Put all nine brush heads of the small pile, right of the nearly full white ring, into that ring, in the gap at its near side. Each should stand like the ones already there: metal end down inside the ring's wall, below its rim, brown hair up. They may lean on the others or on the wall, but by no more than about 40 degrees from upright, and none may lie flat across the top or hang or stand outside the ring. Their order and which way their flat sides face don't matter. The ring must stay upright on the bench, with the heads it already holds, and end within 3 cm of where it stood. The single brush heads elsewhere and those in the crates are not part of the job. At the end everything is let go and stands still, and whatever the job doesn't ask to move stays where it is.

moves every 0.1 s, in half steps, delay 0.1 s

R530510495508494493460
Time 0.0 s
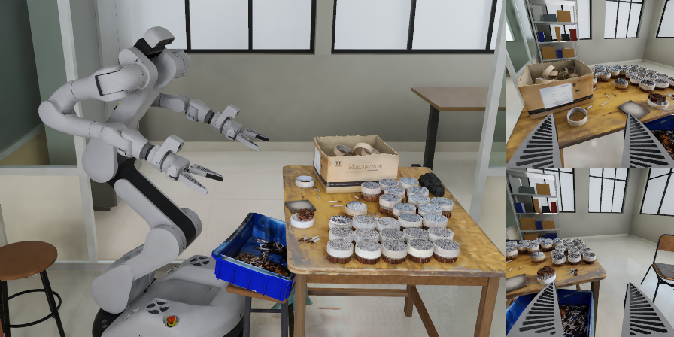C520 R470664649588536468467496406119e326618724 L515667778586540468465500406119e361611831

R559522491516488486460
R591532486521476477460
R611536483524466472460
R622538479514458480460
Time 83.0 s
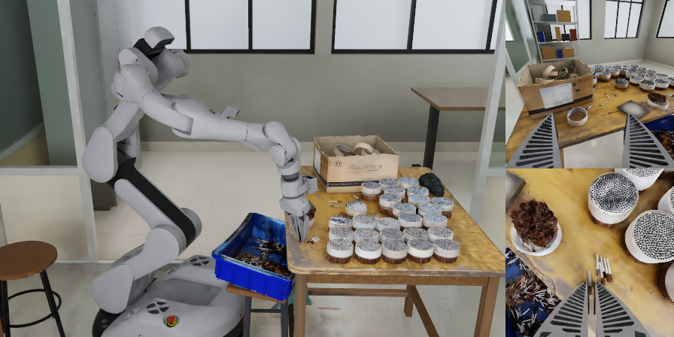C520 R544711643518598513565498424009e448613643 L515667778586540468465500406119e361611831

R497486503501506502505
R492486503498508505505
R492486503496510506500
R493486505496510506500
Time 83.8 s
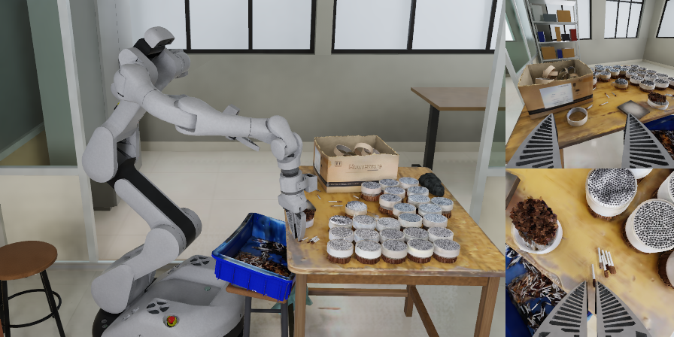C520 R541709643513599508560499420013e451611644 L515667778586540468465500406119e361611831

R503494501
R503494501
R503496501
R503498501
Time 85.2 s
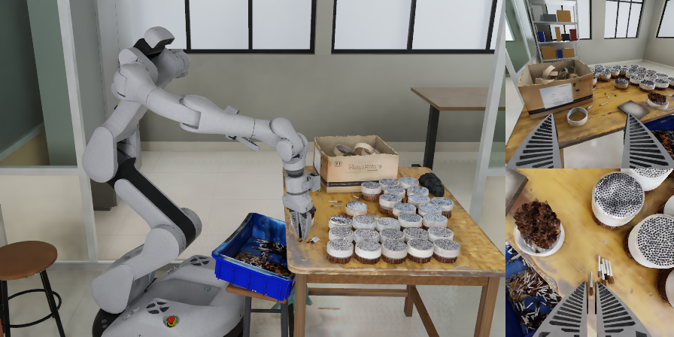C520 R545709645512599510568500426013e454611648 L515667778586540468465500406119e361611831

R499508498
R499506498
R499506496
R499506496
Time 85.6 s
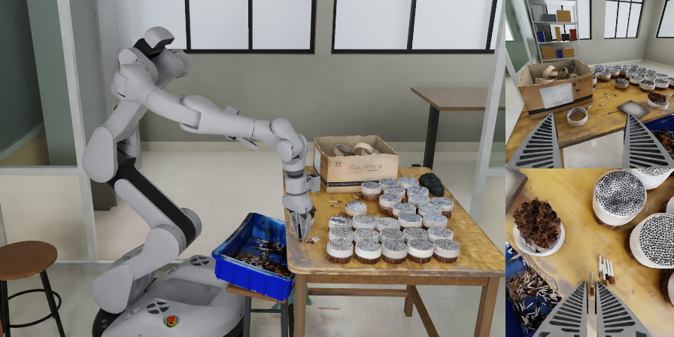C520 R544710645512599510568500426013e454611648 L515667778586540468465500406119e361611831

R499504498
hold
hold
hold
R502500499498500501486
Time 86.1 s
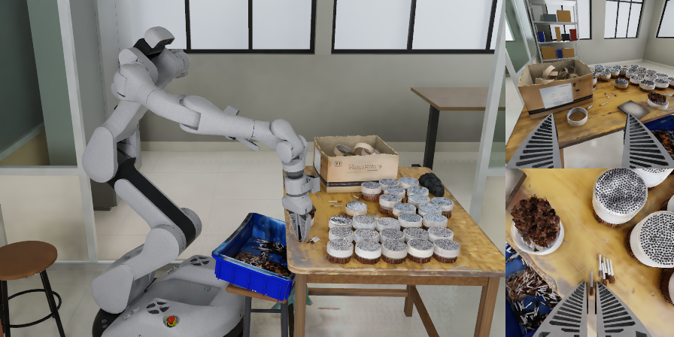C520 R544711644512599510568499427013e454611648 L515667778586540468465500406119e361611831

R502500499500500500486
R500500500
hold
hold
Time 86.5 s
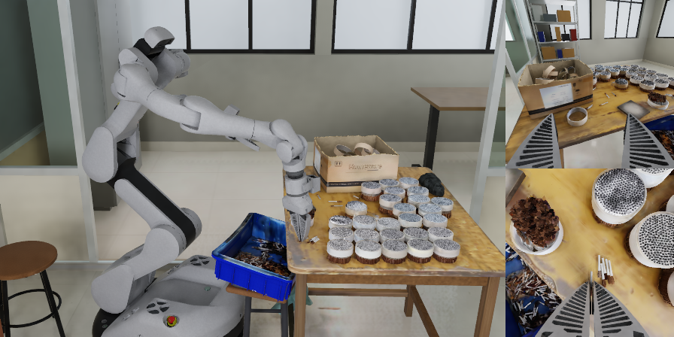C520 R545711644512599510568499427003e454611648 L515667778586540468465500406119e361611831

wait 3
R499502503500500500509
hold
R500502500
hold
hold
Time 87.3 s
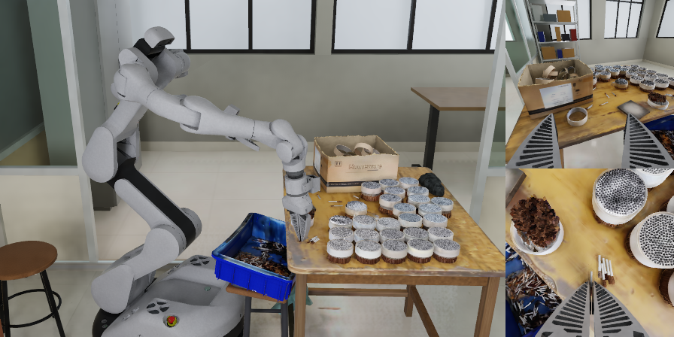C520 R545711644512599510568499427003e454611648 L515667778586540468465500406119e361611831

hold
hold
hold
R500502500500500500490
R500500500
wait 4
R500496500
R500492500
R502472499479480501497
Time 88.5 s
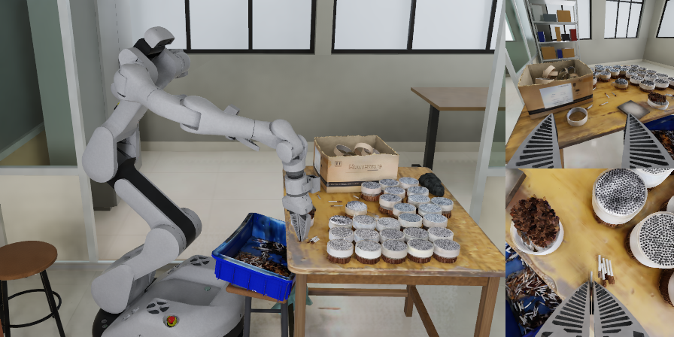C520 R544711644512599510568499427003e454610648 L515667778586540468465500406119e361611831

R506452498458460501497
R516432509445444501497
R518422515439436501497
R518418536439432501500
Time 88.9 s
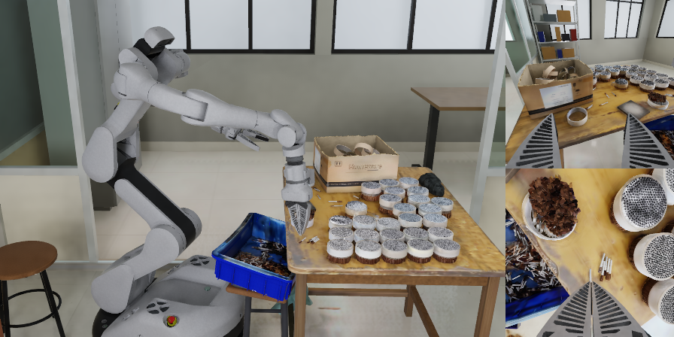C520 R544703644510598483586483453000e456604647 L515667778586540468465500406119e361611831

R515420552441430501500
R510430567443430502500
R500500500500500500500
R500500500500500500500
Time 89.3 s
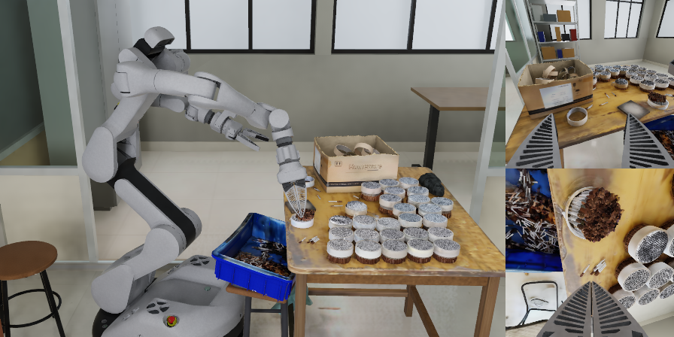C520 R546692654520589458597476496000e461593651 L515667778586540468465500406119e361611831

R493500481487492500500
R501492519492488501500
R510490498
R507492495
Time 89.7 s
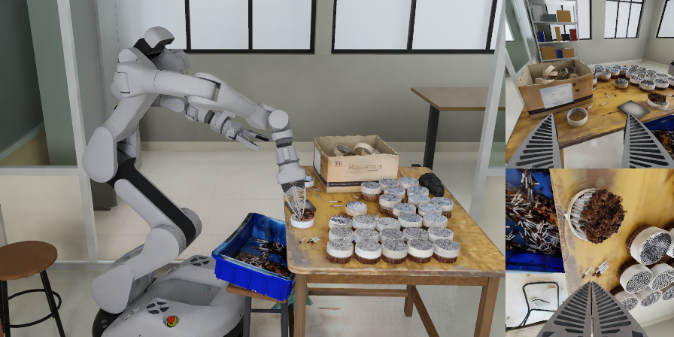C520 R544693652520587455597477500000e460593651 L515667778586540468465500406119e361611831

R505494496
R505494496
R504496499
hold
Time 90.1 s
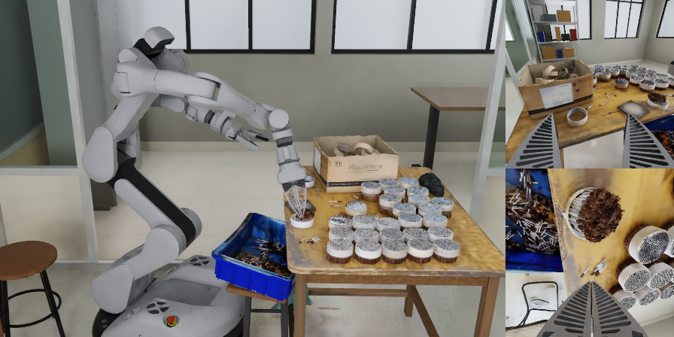C520 R545692652521587454597477500000e460593650 L515667778586540468465500406119e361611831

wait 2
R497508486515512501514
R493518475528524500513
R489526470536530500511
R487528477537530501500
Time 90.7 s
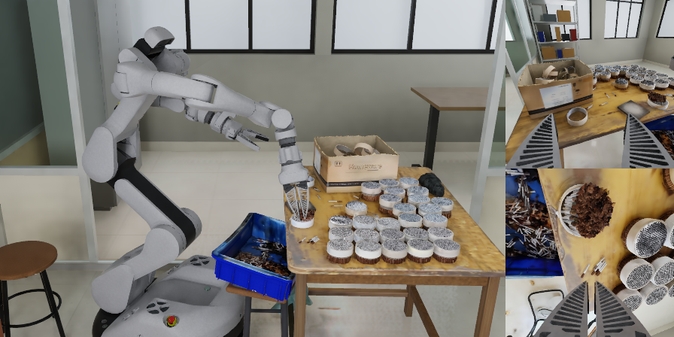C520 R545693648516592466596477484011e457595646 L515667778586540468465500406119e361611831

R489526476537530501500e478514476
R491524480537530501500
R497518480537530501500
R493522481537530501500
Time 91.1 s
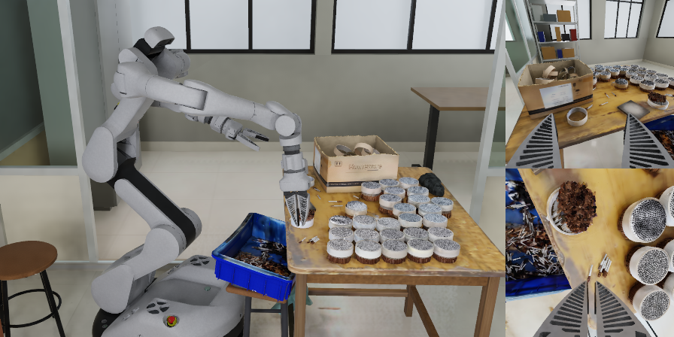C520 R543697644511599487590485460011e453598642 L515667778586540468465500406119e361611831

R491528482537530501500
R489532483537530501500
R491538482526522501500
R491544482515514501500
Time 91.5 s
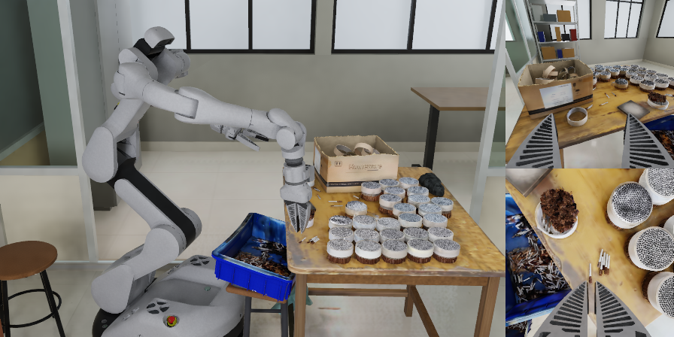C520 R542702640510599506582495443011e451603641 L515667778586540468465500406119e361611831

R495528498509506501500
R498512507
R502502512
R502500510
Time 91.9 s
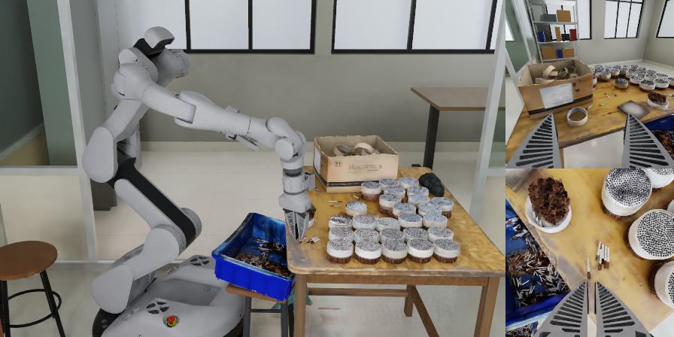C520 R541706637510599509579498439011e450606641 L515667778586540468465500406119e361611831

R502500510
R502500510
R500502506
R500500504
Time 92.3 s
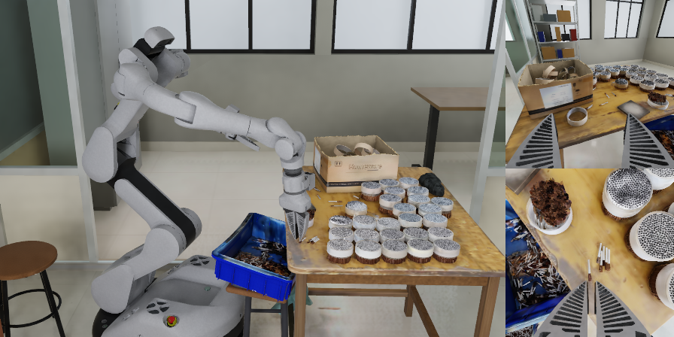C520 R541706638510599510579499439011e451606642 L515667778586540468465500406119e361611831

hold
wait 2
R506508511500496500500
R511514519500492500500
R511514519498492501500
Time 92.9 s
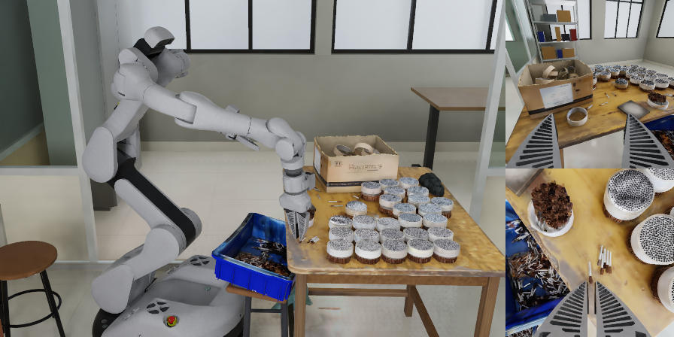C520 R543707641510599512581499441011e451607643 L515667778586540468465500406119e361611831

R509512512
R503510503
R499510498
R498508494
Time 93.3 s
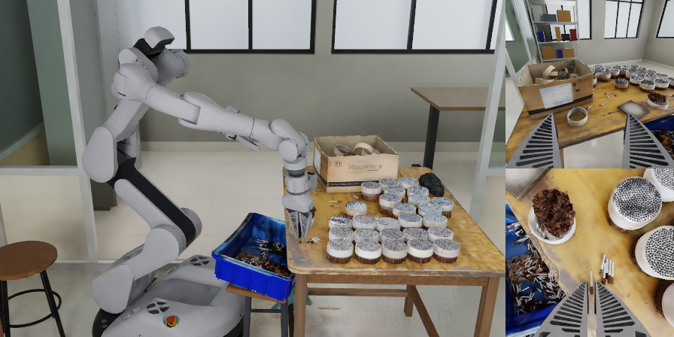C520 R544708643510599511582499442011e453608646 L515667778586540468465500406119e361611831

R498508494
R497510492
R497510492
R497508492
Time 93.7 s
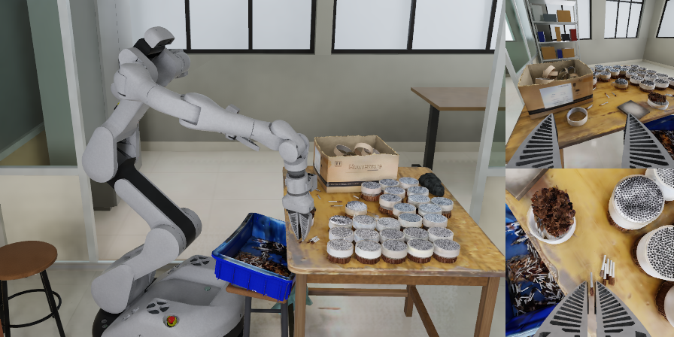C520 R544709643509599512582499442011e453608646 L515667778586540468465500406119e361611831

R497508492
R497508492
R499506492e501490497
R500504494e503490497
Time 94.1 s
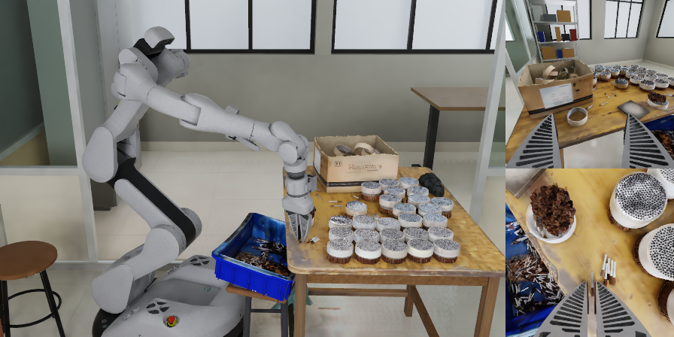C520 R544710643509599512582499442011e453609646 L515667778586540468465500406119e361611831

R500500500500500500500
R500500500
R498492501
R497492497
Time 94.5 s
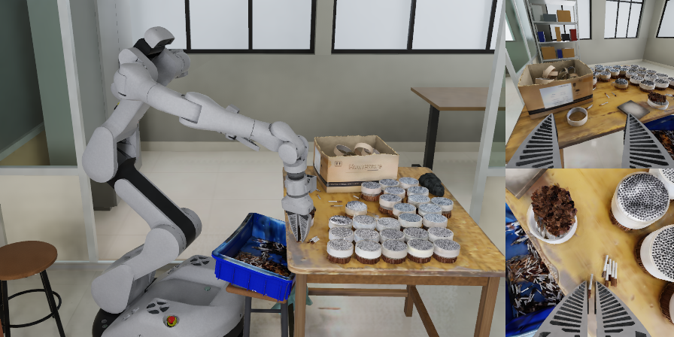C520 R544711644509599512582499442011e453608646 L515667778586540468465500406119e361611831

R500494494
R498498494
R498500494
R495500493499508503500
R492500490498518505500
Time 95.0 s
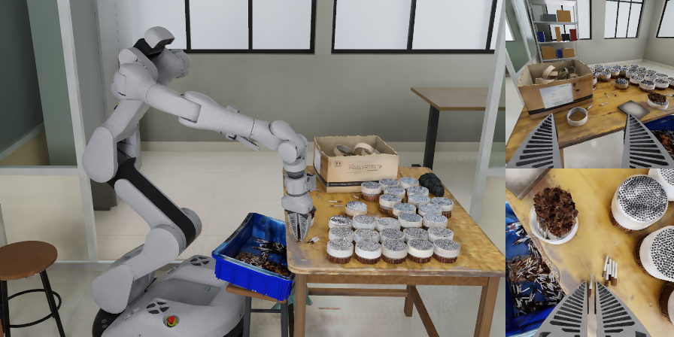C520 R543710644509599512581500441011e453607645 L515667778586540468465500406119e361611831

R492502490497522503500
R495502493496520501500
R496502495499512503500
R497504499
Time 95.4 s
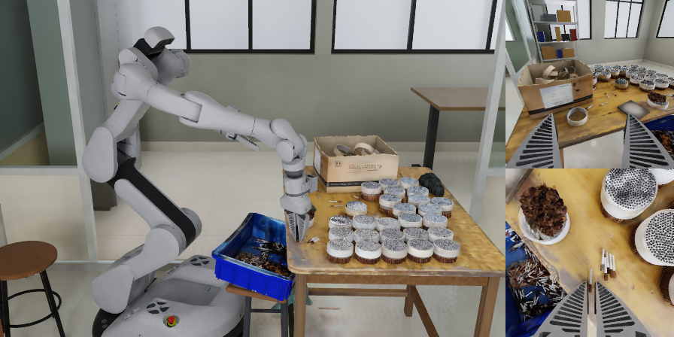C520 R542710642508599509573500432011e454607646 L515667778586540468465500406119e361611831

hold
hold
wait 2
R501500504
R502498506
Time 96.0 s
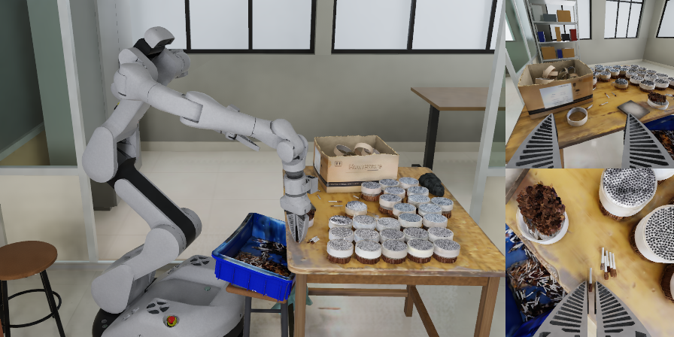C520 R541710642508599509572501431011e454607647 L515667778586540468465500406119e361611831

R502500506
R502500506
R501502502
hold
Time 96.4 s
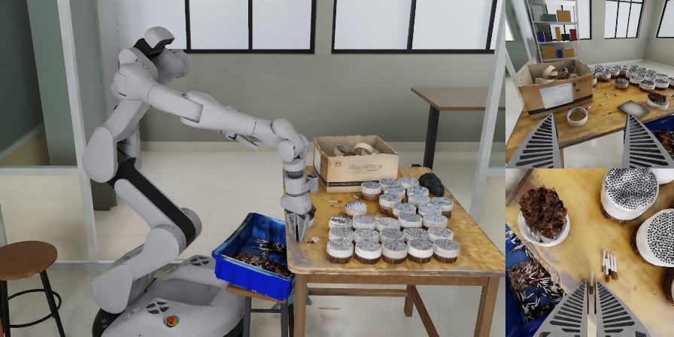C520 R542710643508599509573501431011e454607647 L515667778586540468465500406119e361611831

hold
R500502500
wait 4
R499500498
R499502498
R499502498500502500495
R499502498500502500495
R499502498500500500495
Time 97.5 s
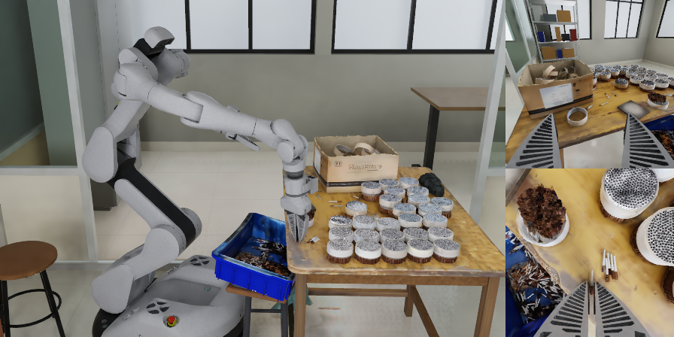C520 R542711643508599509572501431006e454608647 L515667778586540468465500406119e361611831

hold
hold
hold
R500500500500500500509
hold
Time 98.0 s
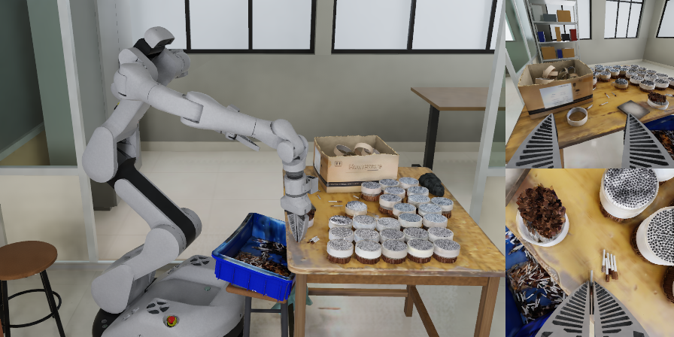C520 R542711643508599509572501430003e454608647 L515667778586540468465500406119e361611831

R500500500500500500490
hold
hold
hold
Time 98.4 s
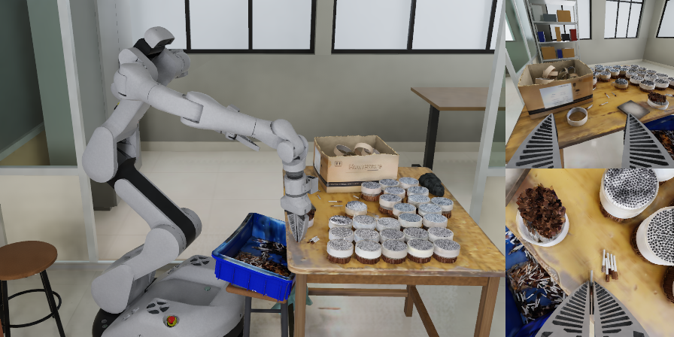C520 R542711643508599509572501430003e454607647 L515667778586540468465500406119e361611831

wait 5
R500498500
R500496500
R500490500
R500484500
R502478499497496499497
R502476499493494498497
R502476495489488498497
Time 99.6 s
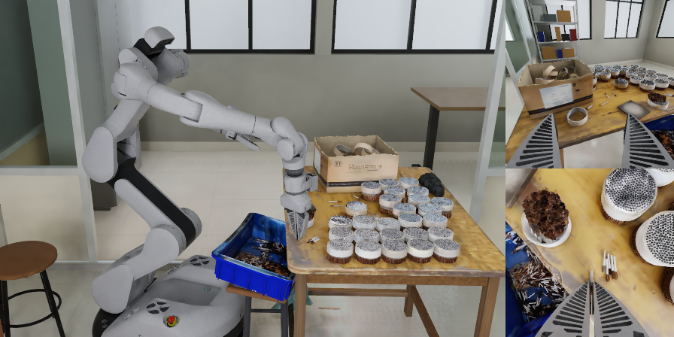C520 R542709644508599509573500432003e454606646 L515667778586540468465500406119e361611831

R504474492484482497497
R507470495480478499497
R508466497480476497497
R508462505477472496497
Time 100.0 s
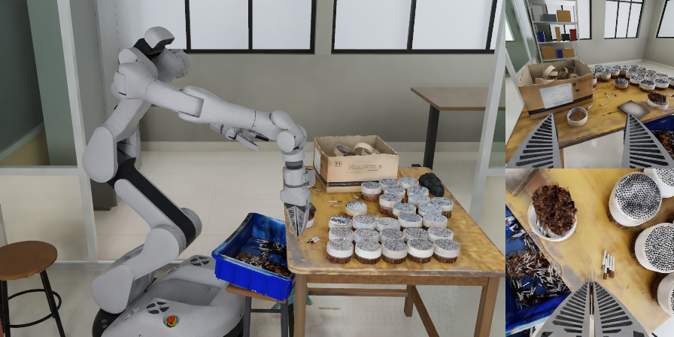C520 R542704643509600499581493442003e453602643 L515667778586540468465500406119e361611831

R506460504475470496497
R507458512473468497497
R507458514473466495497
R509460524471464496497
